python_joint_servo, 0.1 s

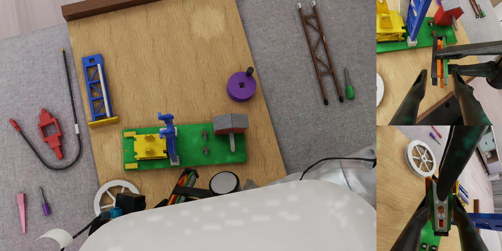R joints -65 -36 115 -21 -9 -19 24, 182 22 114, 37 81 -45, 58 17 80, 24. L joints 11 32 -35 -42 -38 22 44, 168 42 122, 49 -58 -65, -37 -81 45, 28. Camera 163 17 781, 19 -4 -98, -20 -98 0
right.servo_j([-1.130, -0.629, 2.005, -0.359, -0.153, -0.334, 0.423])
right.gripper.move(0.024)
left.servo_j([0.185, 0.558, -0.608, -0.740, -0.658, 0.384, 0.776])
left.gripper.move(0.028)

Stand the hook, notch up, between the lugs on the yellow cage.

right.gripper.move(0.000)
left.servo_j([0.174, 0.547, -0.614, -0.727, -0.655, 0.381, 0.775])
left.gripper.move(0.029)
